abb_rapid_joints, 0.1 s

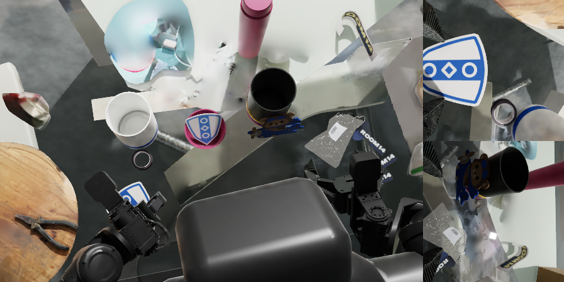R joints 12 -71 63 -126 -55 -17 -55, 252 -255 147, 72 0 -69, -1 -100 0, 94. L joints 19 41 -34 -121 90 10 72, 206 189 59, 21 7 -97, 50 -86 5, 79. Camera 94 40 1275, 20 -4 -98, -18 -98 0
T_ROB_R: MoveAbsJ [12.2,-70.9,62.9,-126.0,-55.2,-16.8,-54.8], vmax, fine, tool0;
T_ROB_R: g_MoveTo 94.3;
T_ROB_L: MoveAbsJ [19.3,41.2,-33.8,-120.8,90.1,9.8,71.6], vmax, fine, tool0;
T_ROB_L: g_MoveTo 79.1;

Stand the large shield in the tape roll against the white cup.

T_ROB_R: g_MoveTo 94.6;
T_ROB_L: MoveAbsJ [18.7,41.1,-36.2,-122.6,81.4,8.8,69.7], vmax, fine, tool0;
T_ROB_L: g_MoveTo 62.6;
